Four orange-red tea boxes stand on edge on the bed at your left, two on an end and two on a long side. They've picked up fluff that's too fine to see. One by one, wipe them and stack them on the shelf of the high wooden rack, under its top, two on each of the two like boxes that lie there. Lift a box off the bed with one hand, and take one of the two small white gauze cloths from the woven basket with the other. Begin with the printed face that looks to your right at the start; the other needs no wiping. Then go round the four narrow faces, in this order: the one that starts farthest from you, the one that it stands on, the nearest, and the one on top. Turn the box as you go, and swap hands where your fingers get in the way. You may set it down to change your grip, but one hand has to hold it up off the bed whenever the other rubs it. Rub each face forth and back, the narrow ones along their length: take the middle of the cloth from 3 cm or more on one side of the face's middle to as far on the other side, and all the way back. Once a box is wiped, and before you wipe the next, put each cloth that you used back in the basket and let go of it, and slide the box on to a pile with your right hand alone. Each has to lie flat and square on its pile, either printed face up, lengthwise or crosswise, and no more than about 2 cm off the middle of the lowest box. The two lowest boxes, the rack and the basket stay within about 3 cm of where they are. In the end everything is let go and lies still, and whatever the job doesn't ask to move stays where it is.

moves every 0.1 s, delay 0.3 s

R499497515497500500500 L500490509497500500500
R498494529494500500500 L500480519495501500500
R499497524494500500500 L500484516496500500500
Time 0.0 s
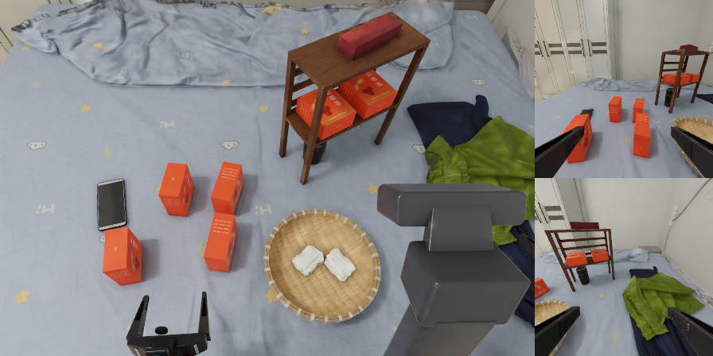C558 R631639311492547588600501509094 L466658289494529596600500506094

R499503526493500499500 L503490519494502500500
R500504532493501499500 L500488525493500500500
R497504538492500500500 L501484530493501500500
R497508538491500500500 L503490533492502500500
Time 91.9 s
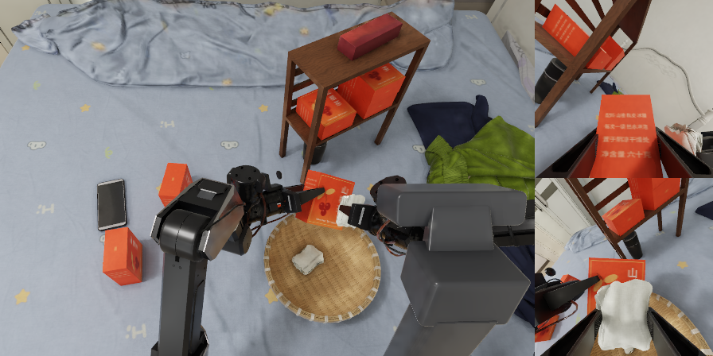C558 R551663335464571560590543503042 L537668351590515541539430440049

R497504505 L502495499
R497505505 L502495499
R497506504 L502495499
R498503503 L502495499
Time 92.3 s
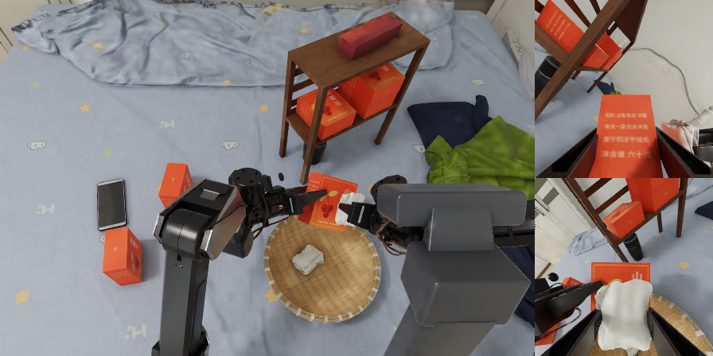C558 R551663336464570561590544502042 L537668350590514540538430440049

R499502501 L501496499
L500498500
hold
hold
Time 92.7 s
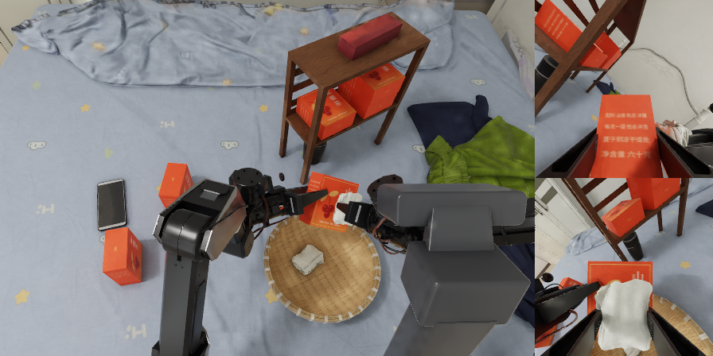C558 R550664337464571561590544502042 L538668350591514540537429440049

hold
R495514496
R491527490
R494526489
R494523489
R491520490
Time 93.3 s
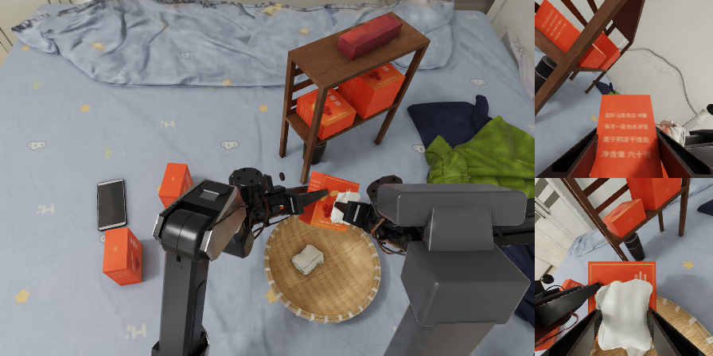C558 R549667337463569562589546502042 L538667350591513540537430439049

R492517493
R495516495
R500502507
R505494515 L501498499
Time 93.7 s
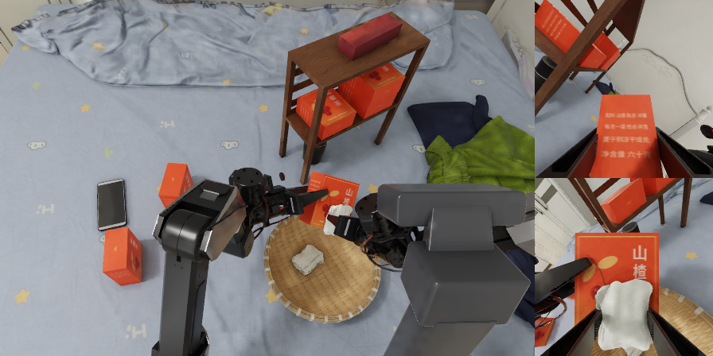C558 R546675334464570562589545502042 L538667350591513540537430439049

R508484524 L501497499
R512477532 L502497497
R511479529502502502490 L503497496
R511479529502502502490 L503498496
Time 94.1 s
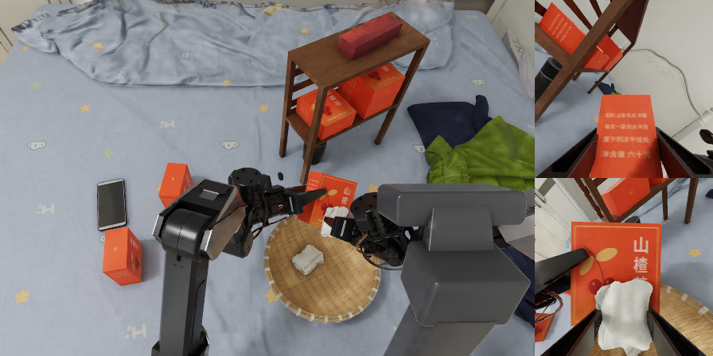C558 R546675336463572558590543504042 L537668351590514542539430440049

R512478530 L503499497
R510482526502503501490 L503500497
R508485521502503501490 L502500498
R507489515 L502499499
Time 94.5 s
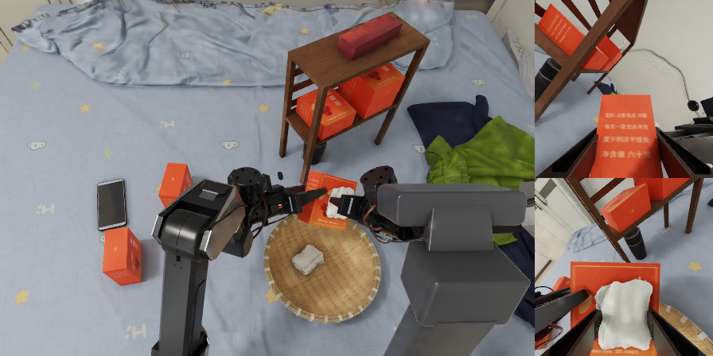C558 R549667346462572558590544505042 L537668350590514541538430440049

R502498505 L501500499
R497509492
R492518479
R489524470 L500498501
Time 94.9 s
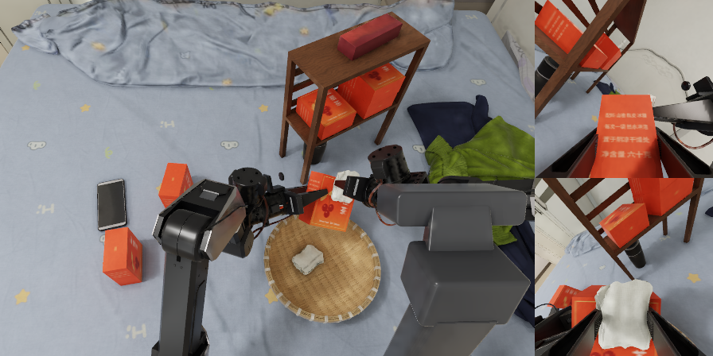C558 R551663351463571560590544504042 L538668350591514540537429440049

R490523471 L500495503
R491526470498498498490 L499495503
R490528469 L498496503
R491528470497498497490 L498497503
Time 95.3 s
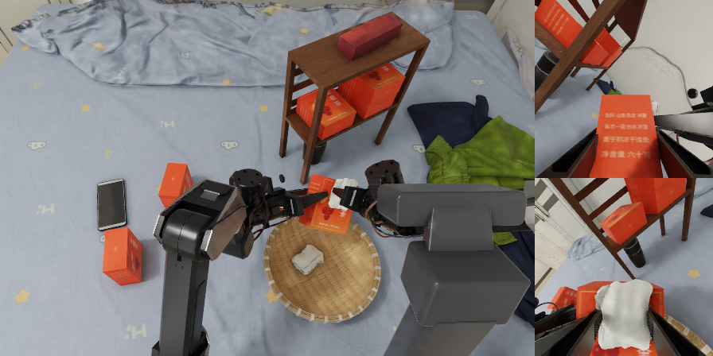C558 R548667344463568563589546503042 L538669349591514539537429440049

R493526474497498497490 L498498503
R495521478497499498490 L499498503
R499514482497498498490 L499499502
R502507486498498497490
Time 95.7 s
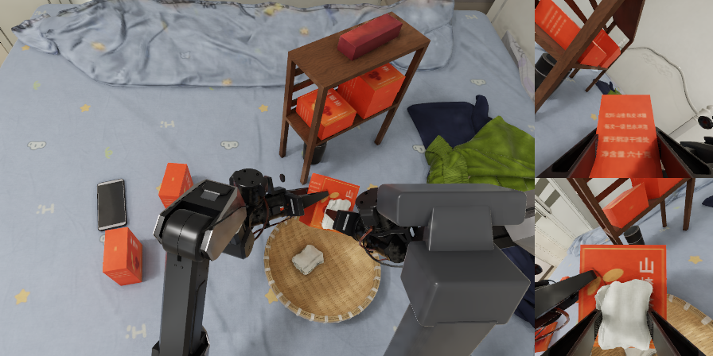C558 R545673336463567564588547503042 L538668349591514539537429439049

R506496490 L499502500
R510487491 L499504500
R512480499500496501490 L499506499511501506490
R511475507501492502490 L499507500523502511490
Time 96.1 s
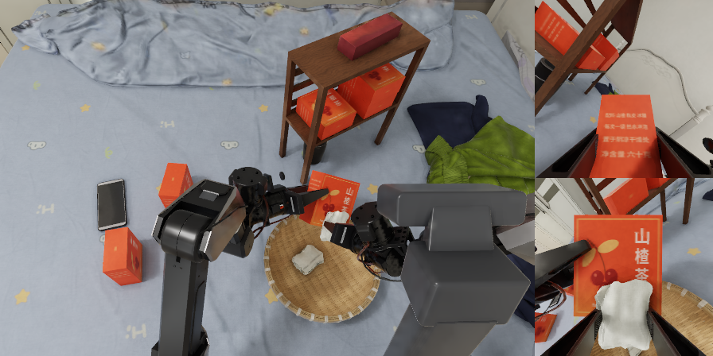C558 R545676331463570561590544503042 L538666350591512540536430438049

R514475514502489502490 L499508500532504515490
R515476517503486503490 L499509500537505517490
R516477521504485503490 L498510500538504517490
R517479523504485503490 L498509500539504517490
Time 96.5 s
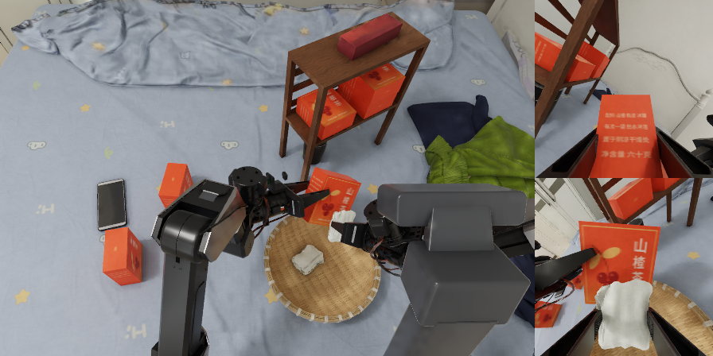C558 R549670331456570556589544515042 L538665350591511539540460418049

R516481524504485503490 L497509500539504518490
R515482524504484503490 L497510500538504518490
R513486523504485503490 L497509500533503515490
R511490522504488503490 L498509500525502512490
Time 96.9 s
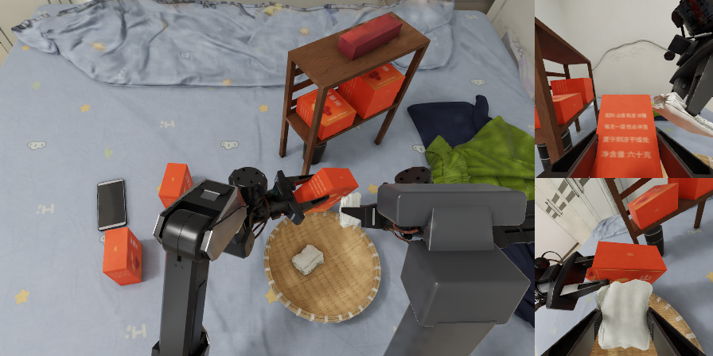C558 R553663339440566545580546539042 L539665350591511539536526410049

R508495514502493501490 L498510500514501508490
R504499512501495500490 L497509500503500504490
R501501510501493501490 L497509500
R500502510501494501490 L497509500
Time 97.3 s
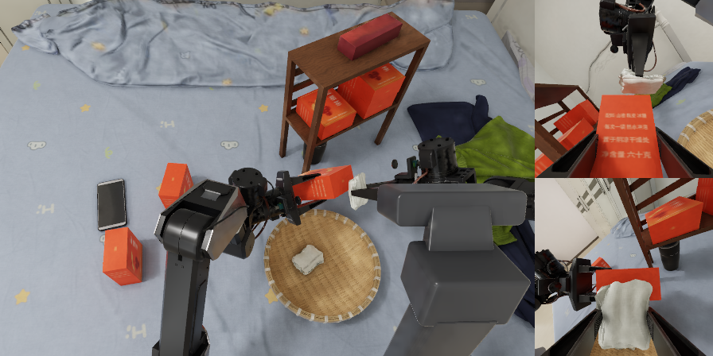C558 R557658346430561536569546556042 L539665349591510540524564427049

R499505507 L497508500
R496505503 L497508500
R495506502 L498507500
R494505502 L498505501
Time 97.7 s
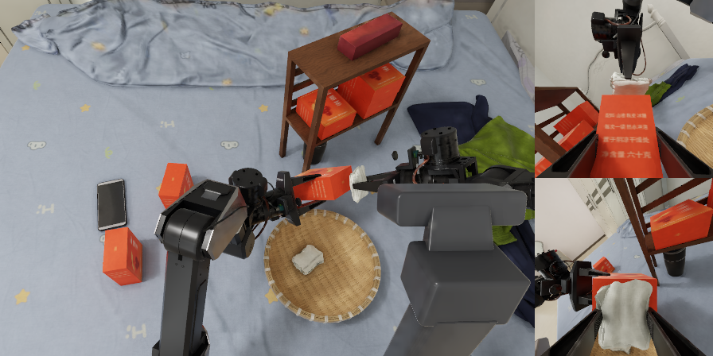C558 R556658349426560531564546562042 L539665349591511539523565427049

R494504502 L499503501
R496502501
R498501501
hold
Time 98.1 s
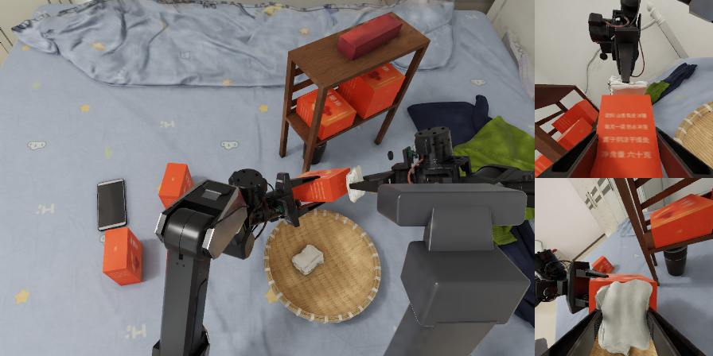C558 R555661350426560531564546562042 L538667349591512539523564427049

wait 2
R504507508
R508516517499501500490
R510523520
R508524520
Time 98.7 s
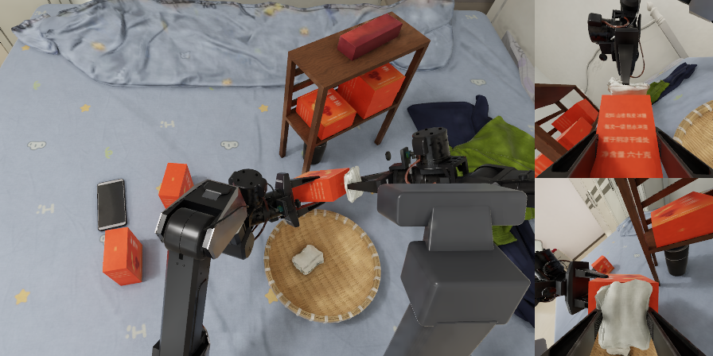C558 R554661351426560531563546562042 L538667349591512539523564427049

R502518513
R498513509
R491502498
R486494489
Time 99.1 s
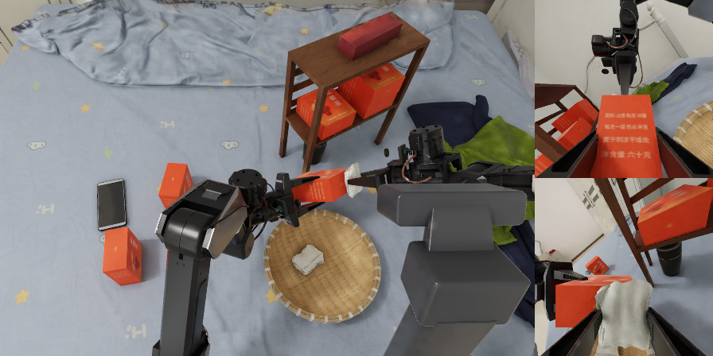C558 R557668358427560531564547561042 L538667349591513540523564427049

R479485480 L501498499
R474480475 L502497499
R479483480500497501490 L503497498
R480484480 L502497498
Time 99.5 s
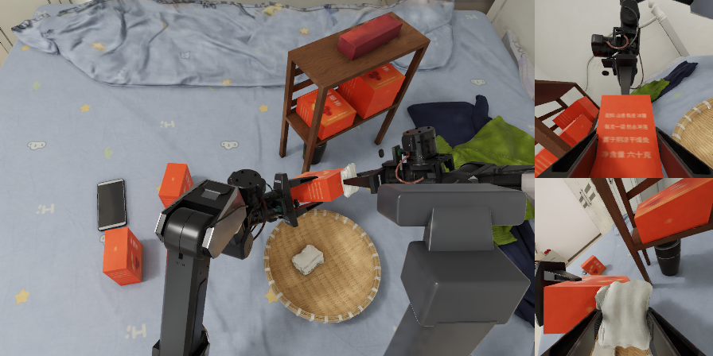C558 R555669358428562533566545560042 L537668350590514541524563426049

R478484478 L502497499
R482486481 L501498500
R486489486500498502490 L501498500
R489492489
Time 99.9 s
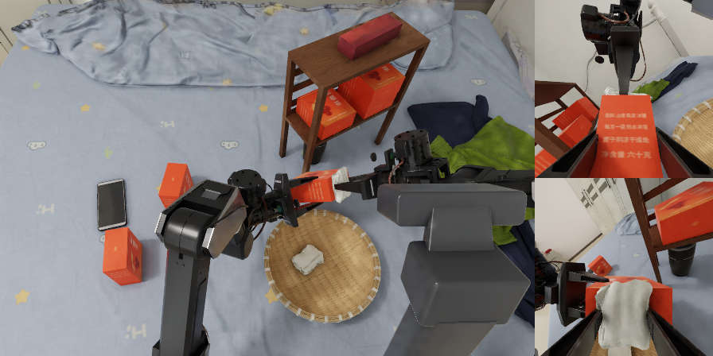C558 R546662350429562533566545560042 L537668350591513540523563426049

R497499496
R506506506
R516514516
R523521522
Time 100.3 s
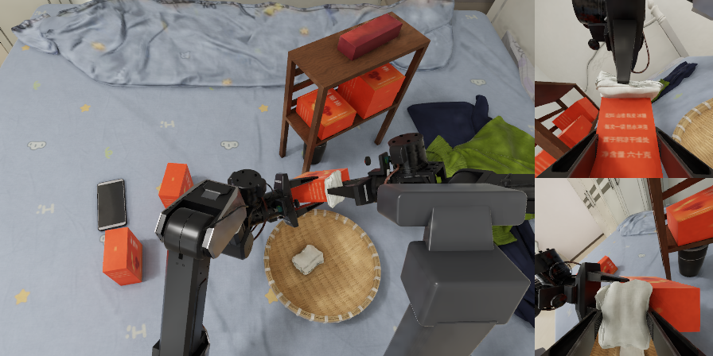C558 R543659346427561532565546561042 L538668350591513540523564426049

R519520517
R519522516498501498490
R522524518
R520522516498501498490
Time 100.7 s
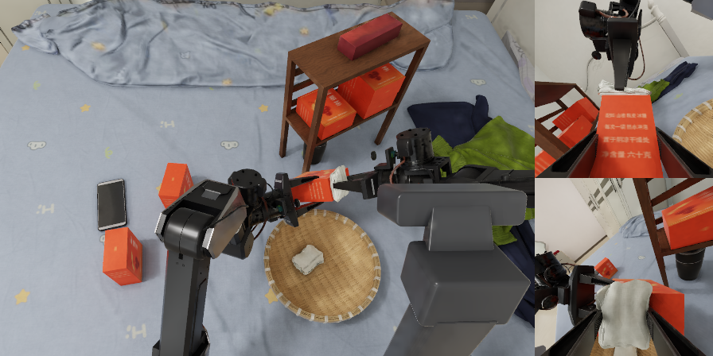C558 R548662352425558531563547562042 L538667350591513540523564426049

R515519511498501497490
R511515509
R512508503
R513503497
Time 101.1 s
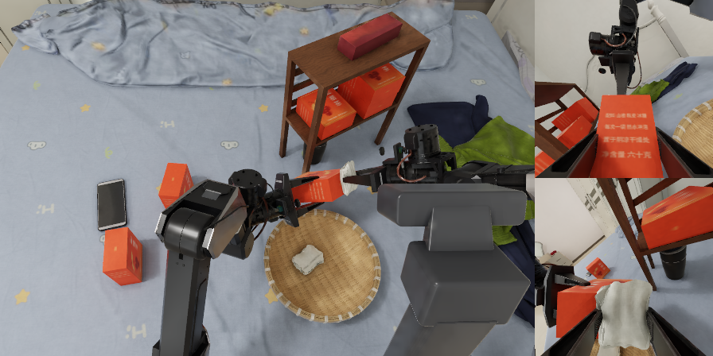C558 R555667359425559531563546562042 L538668350591513540523563426049

R512493491
R511487487
R511482487502497504490 L499502501486497495490
R511482487504495507490 L499504501471496490490
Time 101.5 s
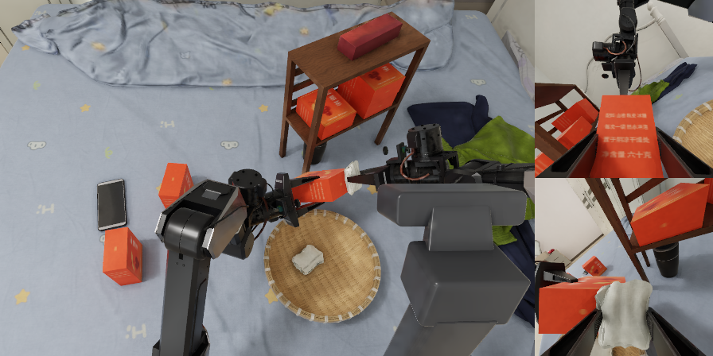C558 R559669359427561530564546561042 L538667349591512539523564427049

R513487488504494509490 L499504500461495486490
R512489487505491512490 L499504501455493483490
R514493488506491513490 L499503501454493483490
R514495488506491513490 L499503500453494483490
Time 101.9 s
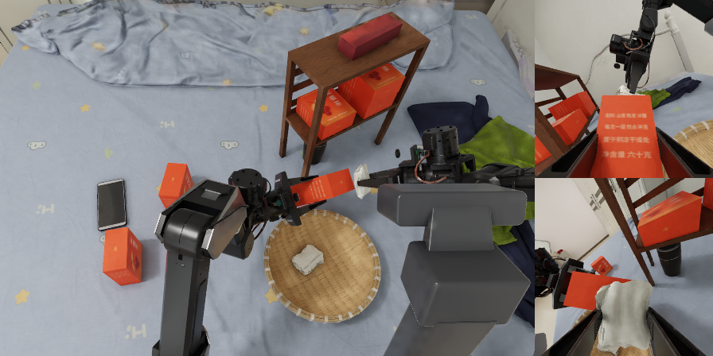C558 R562664354420553526555550567042 L538666349591512539534530411049

R512497488506490512490 L498503500453494483490
R511497488506490512490 L498502502454493483490
R508499489505490512490 L499503502454493483490
R507503490504491511490 L499503501453493483490
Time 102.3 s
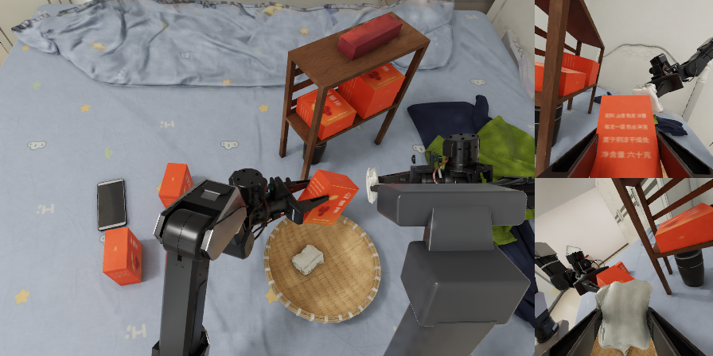C558 R566661349408536518536553577042 L538667349591512539541465416049

R503505492503493509490 L499503501453493483490
R499505493502494508490 L499503501454494483490
R495505496500496504490 L499503501465495487490
R494506499 L498504501476496491490
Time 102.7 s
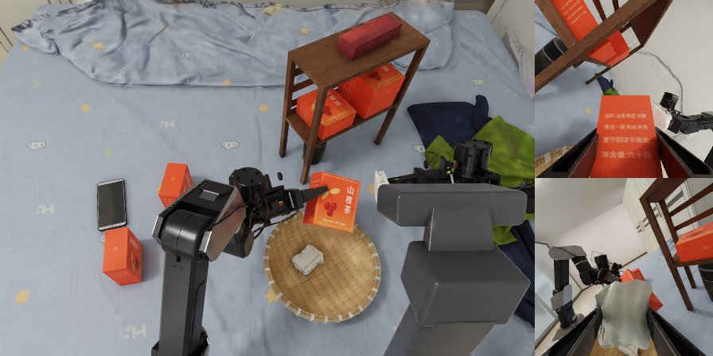C558 R568658345402518506515549586042 L538667349591513540528411465049

R493503499 L498504501479497493490
R492501499 L498505501479497493490
R493501500 L498505501481497494490
R496501500 L498505501476496492490
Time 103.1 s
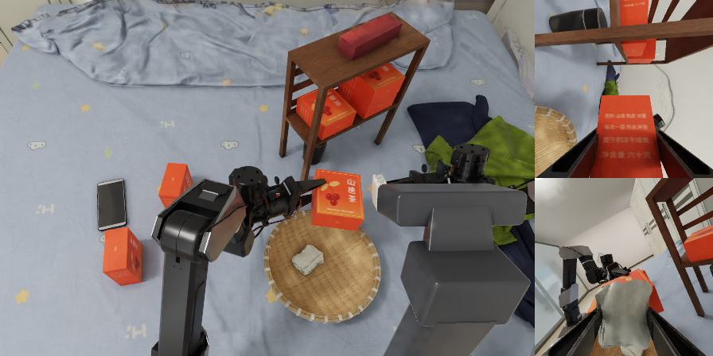C558 R567660344401513502508549587042 L538666349591512539507401514049

L498505501468496489490
L498505501481497494490
L498505502495499499490
L498505502
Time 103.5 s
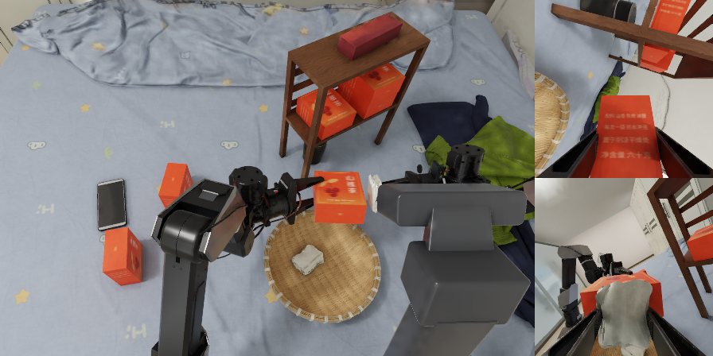C558 R565660344401513502508549587042 L539666349591512539491413548049

L498506502
L498506502
L498505502
L498504502
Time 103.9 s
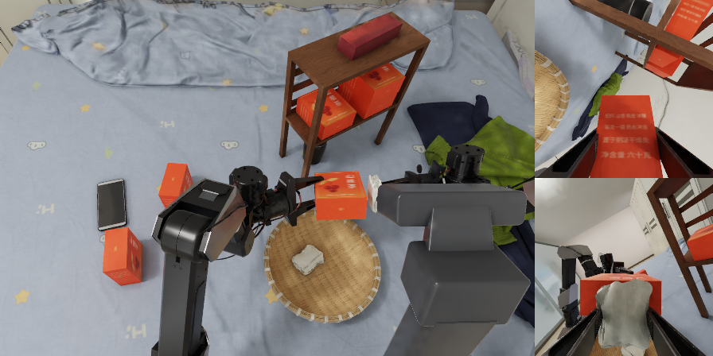C558 R565660344401513502508550586042 L539666349591512539490414550049

L499503501
hold
hold
hold
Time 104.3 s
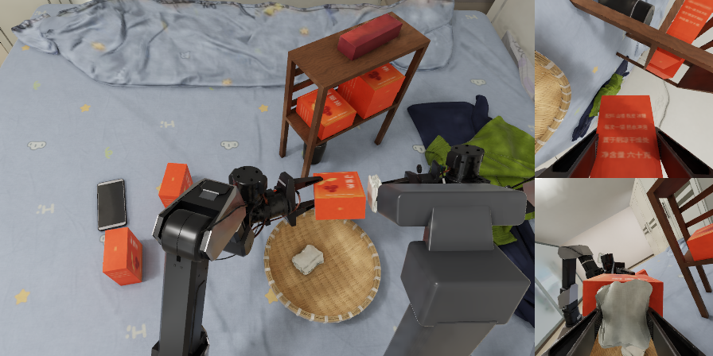C558 R565660344401513502508550586042 L538667349591512539490414551049

hold
R496506510
R492513520500501500490
R490518523
R489519521
R491513514
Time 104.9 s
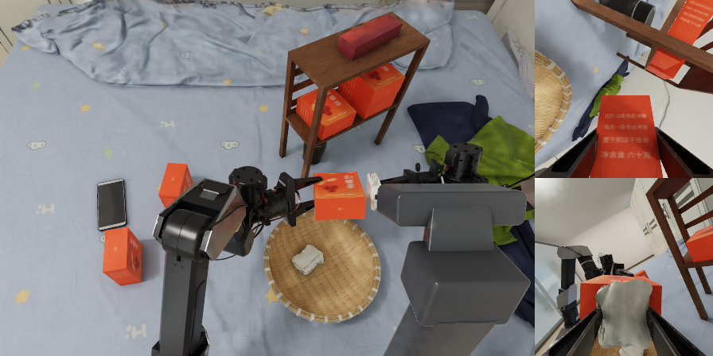C558 R564661348401513503509549587042 L538667349591513539490415551049

R493508507
R494499493
R495492482
R495485470 L501498499
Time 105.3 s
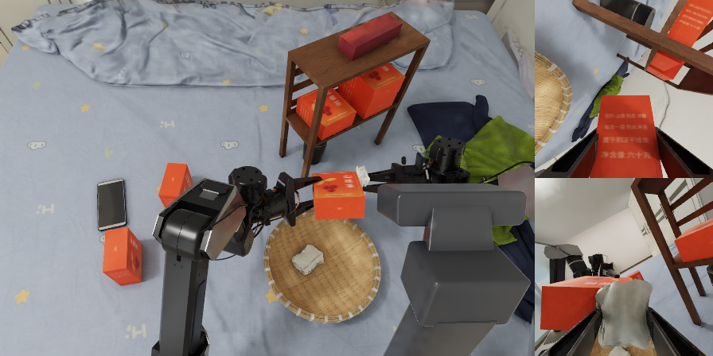C558 R561666353401513503509549587042 L538668350591513540490415551049

R494477464 L501498500
R494477471
R493477470
R492476467
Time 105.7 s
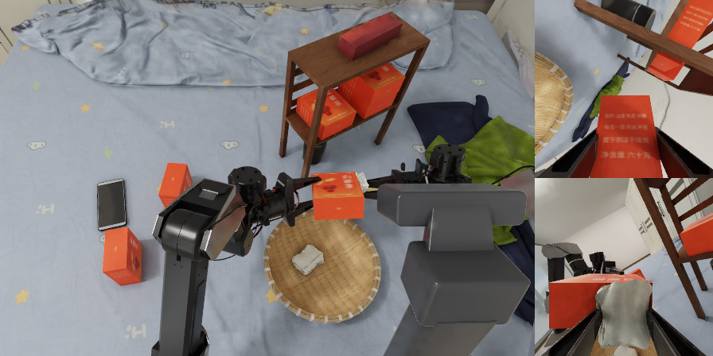C558 R559664346401515505512551585042 L538668350591513539490415551049

R493479471
R494482477501497502490
R494485481
R497494495
